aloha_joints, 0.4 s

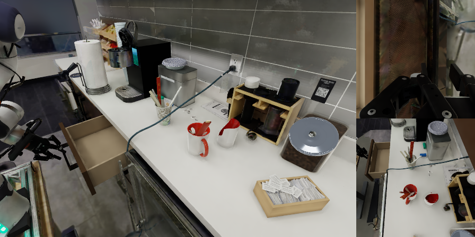R joints 43 33 31 -146 -83 118 67, 179 279 83, 61 -32 -73, -77 -2 -64, 37. Camera 245 -581 722, 52 65 -55, 78 -62 1
[0.758, 0.579, 0.540, -2.553, -1.446, 2.060, 1.165, 0.42]

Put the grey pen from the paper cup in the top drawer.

[0.756, 0.569, 0.541, -2.562, -1.449, 2.064, 1.166, 0.41]
